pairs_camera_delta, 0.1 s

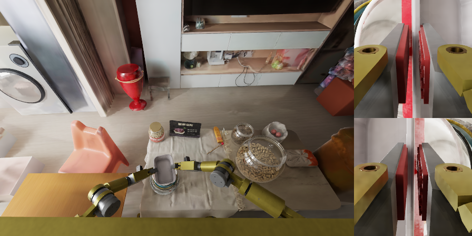R -17 282 883, -65 24 72, 75 31 58, 6. L -126 299 865, 48 7 88, 76 -53 -37, 6. Base. Camera 1022, 0 -66 -75

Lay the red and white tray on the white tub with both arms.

R: position x=-1 y=+9 z=+7 rotation rx=-0.1 ry=+0.0 rz=+0.0 grip=-6 | L: position x=-1 y=+9 z=+6 rotation rx=-0.1 ry=+0.1 rz=-0.1 grip=-6
